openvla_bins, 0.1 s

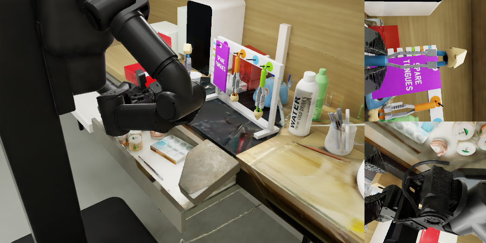R -111 -66 1351, 28 -10 96, -13 -99 -6, 34. L 22 -184 1451, 87 -45 22, 46 54 -70, 18. Camera 737, -1 -85 -52

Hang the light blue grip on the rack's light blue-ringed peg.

123 135 126 130 124 142 71 129 128 127 143 127 131 0
